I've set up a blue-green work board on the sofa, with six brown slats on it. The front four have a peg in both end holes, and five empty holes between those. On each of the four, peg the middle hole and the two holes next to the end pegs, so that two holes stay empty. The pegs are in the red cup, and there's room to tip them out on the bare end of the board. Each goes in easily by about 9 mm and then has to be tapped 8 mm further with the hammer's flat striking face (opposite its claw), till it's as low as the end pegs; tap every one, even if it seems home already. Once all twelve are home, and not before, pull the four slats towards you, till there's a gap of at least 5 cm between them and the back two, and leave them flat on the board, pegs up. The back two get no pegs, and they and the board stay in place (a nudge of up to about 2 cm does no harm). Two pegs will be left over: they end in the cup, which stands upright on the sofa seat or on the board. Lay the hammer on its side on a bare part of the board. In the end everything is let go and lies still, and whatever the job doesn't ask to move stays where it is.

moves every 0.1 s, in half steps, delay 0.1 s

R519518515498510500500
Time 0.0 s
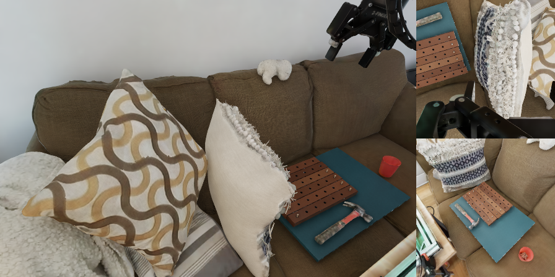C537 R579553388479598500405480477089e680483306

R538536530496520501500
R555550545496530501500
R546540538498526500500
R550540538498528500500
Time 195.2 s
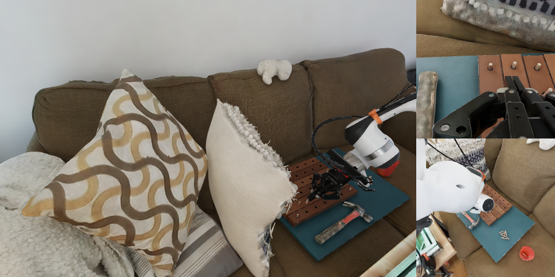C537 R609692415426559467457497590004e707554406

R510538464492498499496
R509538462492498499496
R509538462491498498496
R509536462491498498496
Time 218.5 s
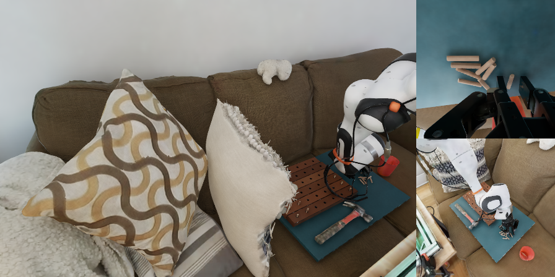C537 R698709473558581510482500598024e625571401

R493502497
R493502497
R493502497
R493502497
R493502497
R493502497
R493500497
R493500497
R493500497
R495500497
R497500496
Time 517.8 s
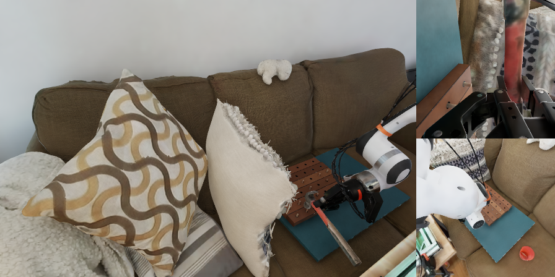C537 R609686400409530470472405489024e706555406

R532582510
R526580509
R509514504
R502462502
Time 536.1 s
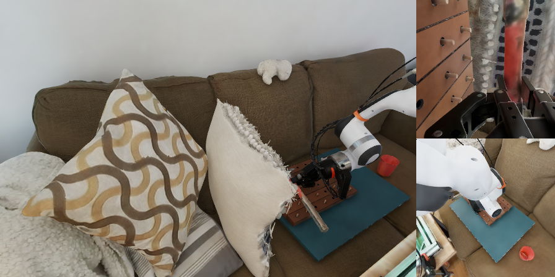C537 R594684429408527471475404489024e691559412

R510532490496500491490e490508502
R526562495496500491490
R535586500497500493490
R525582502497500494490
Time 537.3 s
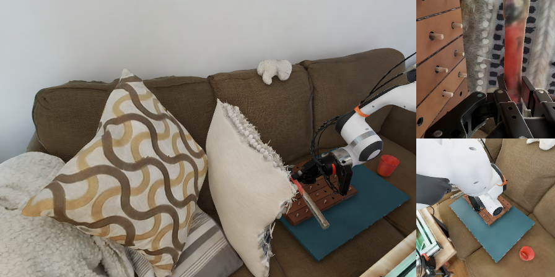C537 R599682433408530473473405489024e691554412

R573494523495498495490
R576496525495496495490
R583498531495496495490
R563498523495496495490
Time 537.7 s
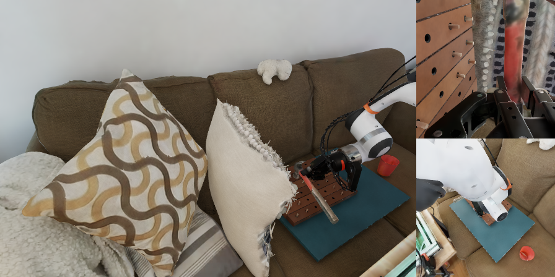C537 R608681437408530473472405489024e694553411

R568498526493496497490
R570498528493494497490
R582500534493494495490
R564502527495496495490
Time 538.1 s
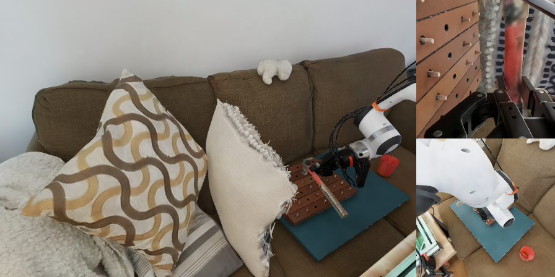C537 R618680442408530473472405489024e697553410

R566504528495496495490
R570504528495496497490
R582506534493496497490
R564508525493496497490
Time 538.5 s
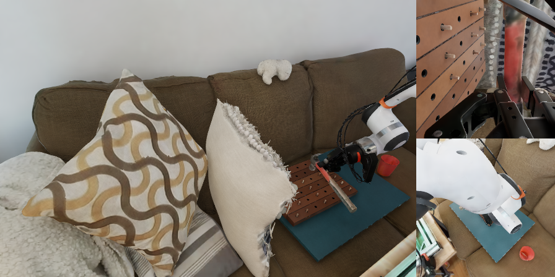C537 R628679448409530473472405488024e699553409

R566512528493496497490
R569516530493496497490
R573520533493496497490
R562520527493498497490
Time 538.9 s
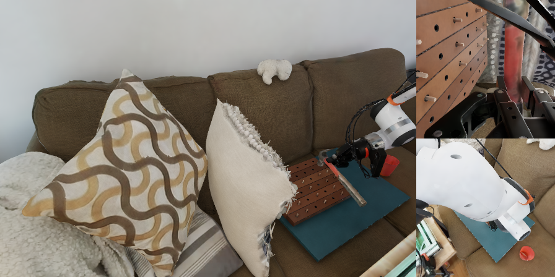C537 R639678454409530473472405488024e702555408

R555522524493498497490
R548522518493498497490
R544522516493498497490
R541522513493498497490
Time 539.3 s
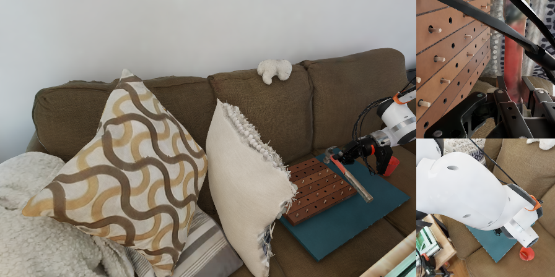C537 R646678458409530473472405488024e703558408

R537522511493498497490
R532522508493498495490
R527522505493498495490
R525520503493498495490
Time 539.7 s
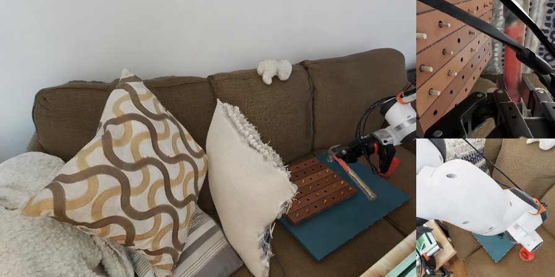C537 R650678460409530473472405488024e704560407

R525520503493496497490
R527520503493498497490
R522520500493498497490
R518522497493498495490
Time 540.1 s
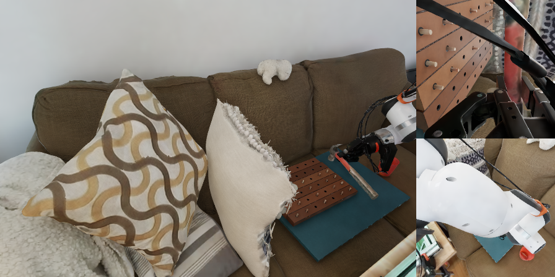C537 R651678461409530473472405488024e704562407

R513520494493498495490
R511520494493498495490
R509520494493498495490
R509520494493498495490
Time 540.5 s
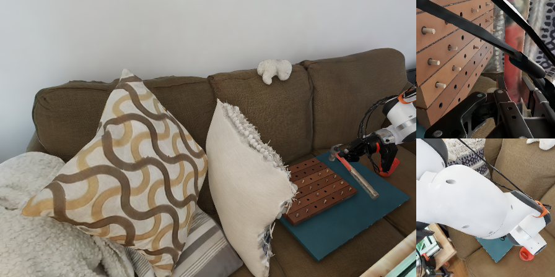C537 R652678461409530472472405488024e704563407

R507516495493498497490
R504510497
R502504502
hold
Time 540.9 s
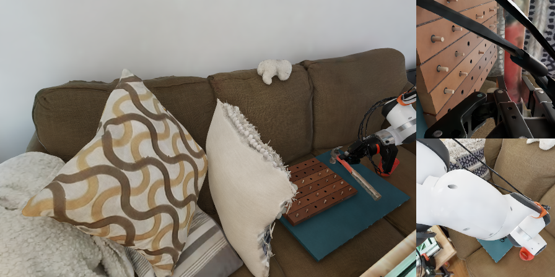C537 R653681460410531470470405491024e704564407

R499496504
R496496503
R496496501
hold
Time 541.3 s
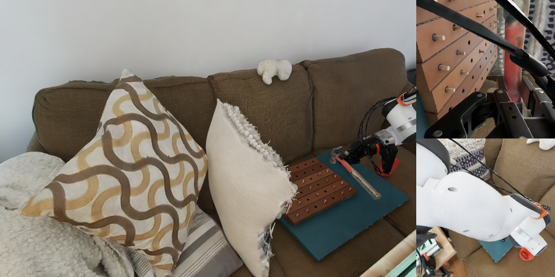C537 R653680461410531471471405491024e705565407

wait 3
R500504498
R500510498
R494510469
R487508441
R485506432
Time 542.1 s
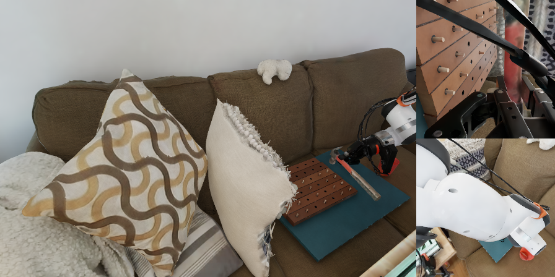C537 R652681458409529470472404492024e705565407

R484502415
R483494408506502497490
R486486415506502497490
R487480419507502495490
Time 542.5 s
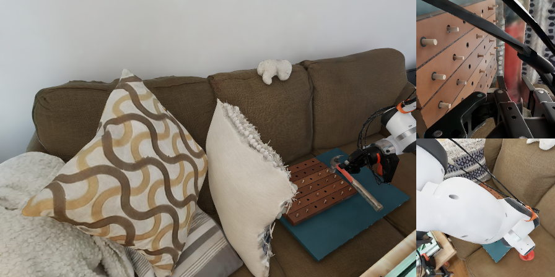C537 R650684447409528469473404493024e707562406

R489480429507502495490
R491480439507502495490
R490482449505504495490
R494484456505504495490
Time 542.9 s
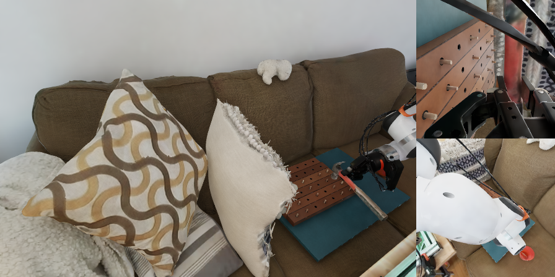C537 R648683438409528468473404493024e708557405

R496486466505504495490
R500494478507504495490
R502500487507504495490
R503504493507506497490
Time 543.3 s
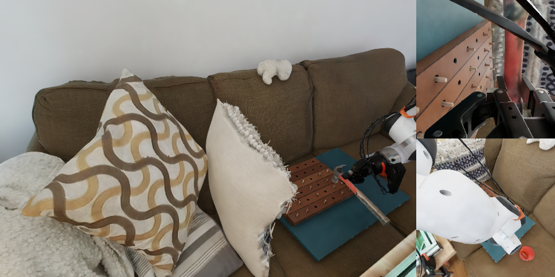C537 R647683434410528468472404493024e709555405

R503508495506506497490
R504514497506506497490
R504514497506506497490
R504512497506504497490
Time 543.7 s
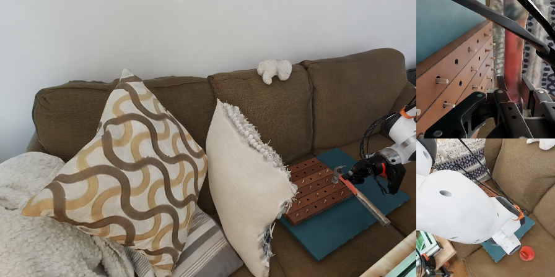C537 R647684434410529468472404492024e709555405

R504510497506504497490
R504510499506504497490
R504510499506504497490
R504510499506504497490
R504508497506504497490
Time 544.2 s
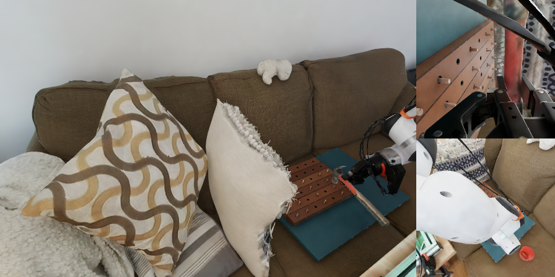C537 R647684434409529469472404492024e709555405

R501506494
R501500494
R499496496
R500494500
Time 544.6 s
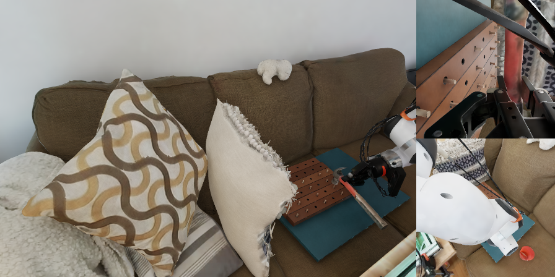C537 R647686433409530472471405491024e709555404

R500494500
R502494500
R502496500
hold
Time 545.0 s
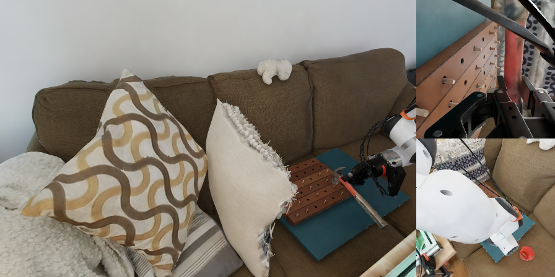C537 R647685433409531471471405490024e709554405

hold
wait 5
R509528502
R519558505
R525584505
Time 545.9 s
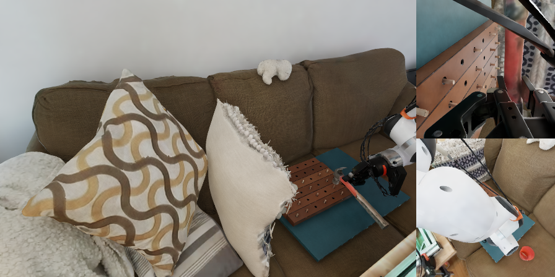C537 R649687433410532471469405491024e709555405

R522584508
R509520504
R501464504
R486460501
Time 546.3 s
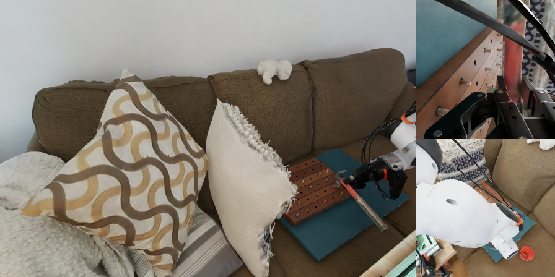C537 R650688433409530472471405490024e709557405

R471460497
R473474497
R483490495
R504526499
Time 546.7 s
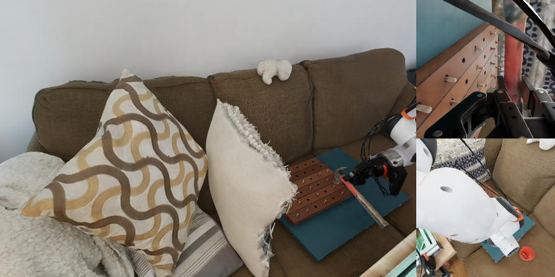C537 R648685433410531471471405489024e708555405

R519556505
R532580506
R530582509
R515520505
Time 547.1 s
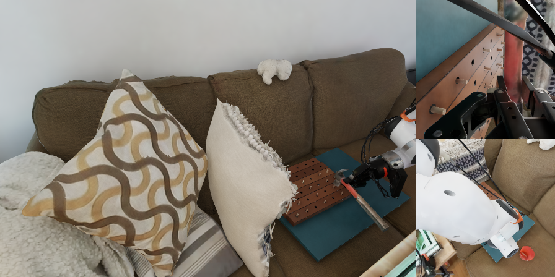C537 R651689433409531472470405490024e708556405

R505462503
R488450500
R471440495
R464452513
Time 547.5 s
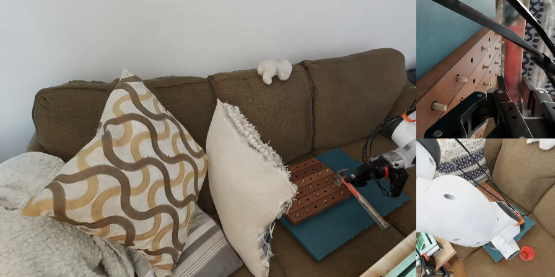C537 R649684434409531471471405489024e708555405

R462468527
R473484527
R478494533
R482498536
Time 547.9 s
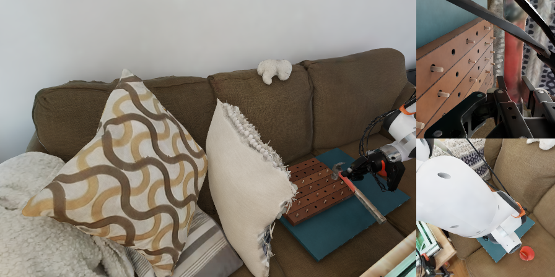C537 R645681437410531471471405489024e707551406

R485500539
R485502541
R490504532
R493512526
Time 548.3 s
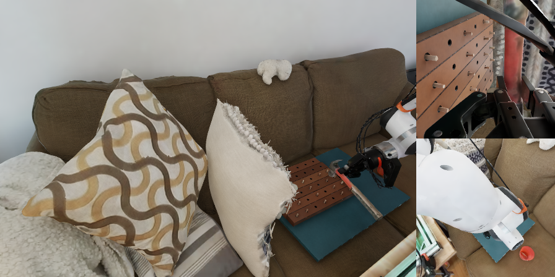C537 R644681440410532470470405488024e705551406

R493518520
R495522515494502503490
R495528515494502503490
R494532513
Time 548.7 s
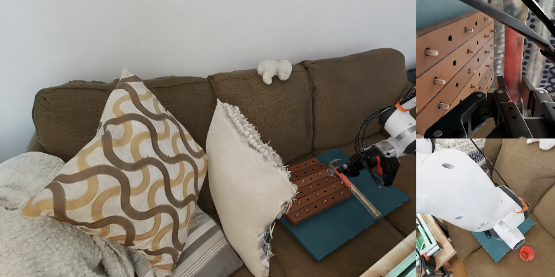C537 R644682441410532471470405489024e705552406

R496528513
R496522513
R498516513
R498512513
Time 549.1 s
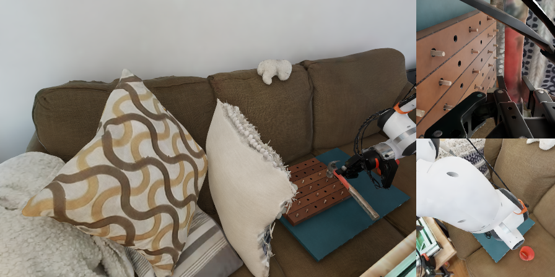C537 R643684441410532471470405489024e705555407

R498510513
R498508509
R497504505
hold
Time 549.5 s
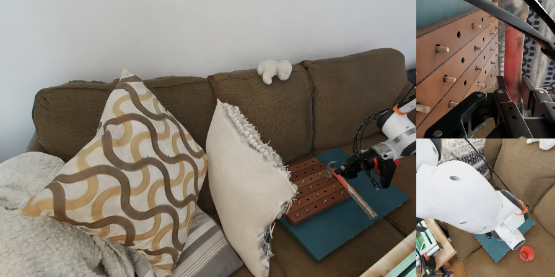C537 R643685443409531471470405491024e705557407

hold
R502498498
R504496497
R502496500
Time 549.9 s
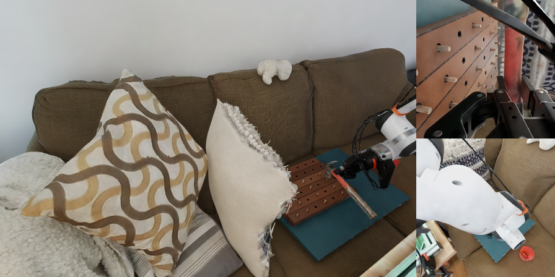C537 R643686443410531470471405491024e705558407

R502496500
R502496500
R502496498
R502496498
R502496498
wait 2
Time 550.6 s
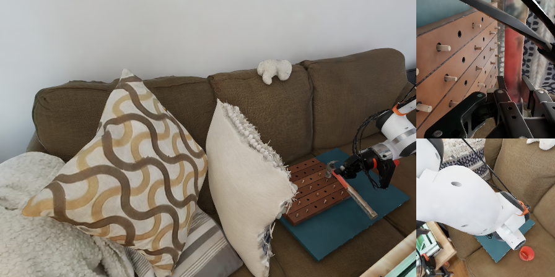C537 R643685443409530471471405491024e705558407

hold
R497498496
R497484496
R499470496
R517470523
R536474550
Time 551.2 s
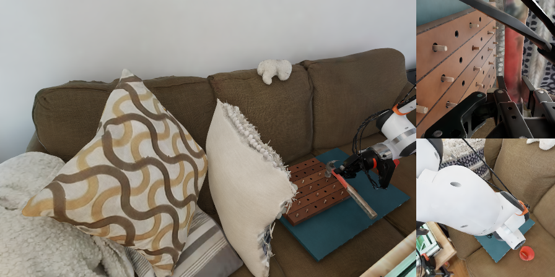C537 R643684443409530470472404491024e705558407

R550480570
R557488585
R558498591
R553508586
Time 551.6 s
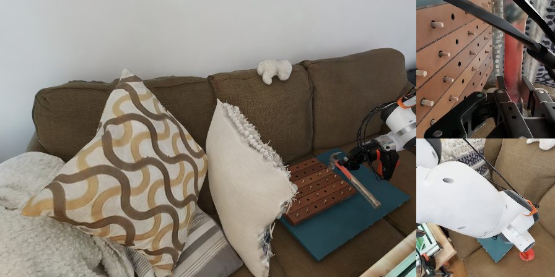C537 R651678455409530471471405491024e706559406

R538520564
R531524555
R525526548
R523522547
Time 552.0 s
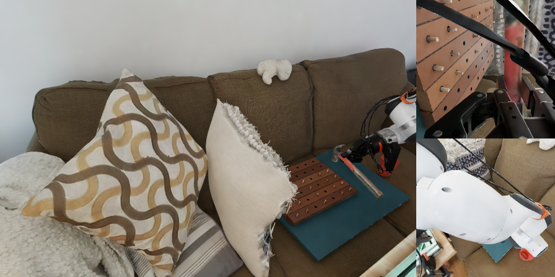C537 R656678462409530471471405491024e706565406

R520520543
R516518540
R511518535
R508518531
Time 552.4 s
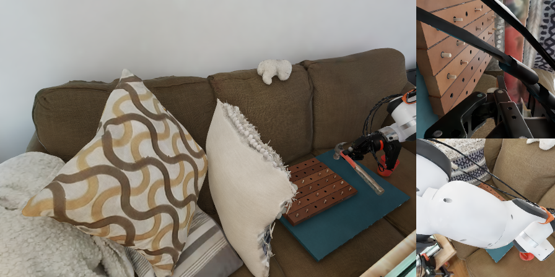C537 R659678466409529471472404492024e706570406

R505518529
R503518528
R503516526
R500516522
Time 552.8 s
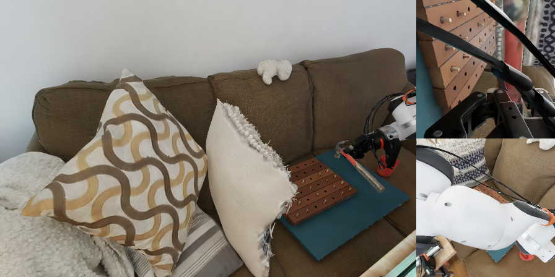C537 R661678469409529471472404492024e705574405

R497516517
R494516513
R492514510
R492514510
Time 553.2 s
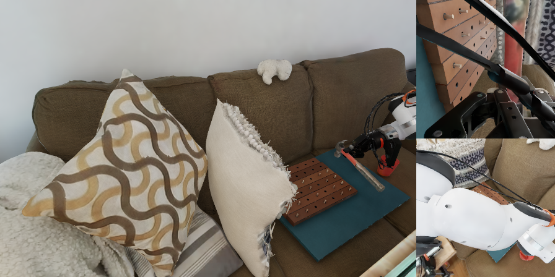C537 R662679470409529471472404492024e704576405

R492512510
R494512509
R497508507
R501506504e491500504
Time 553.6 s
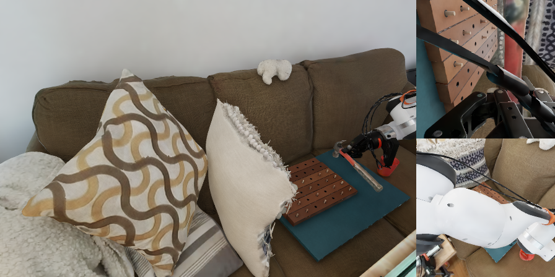C537 R660680470409530470471405491024e703577406

R504502501
R505498503
R501494504
R499494504
